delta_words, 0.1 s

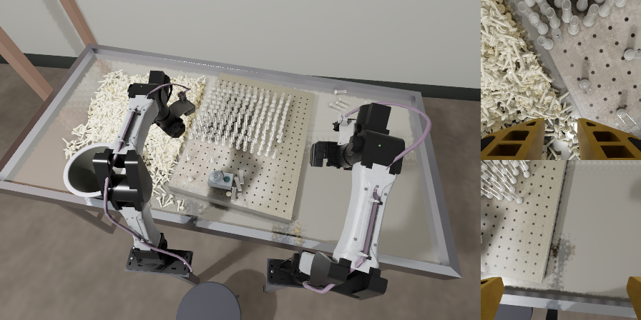R 278 607 353, 4 89 45, 100 -1 -8, 94. L -210 736 538, 12 96 24, 73 8 -68, 23. Camera 958, 2 87 49, 100 -2 0

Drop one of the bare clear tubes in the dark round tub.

L right 20 down 14 away 34 tipaway 1 cw 10 tipleft 1 close 1
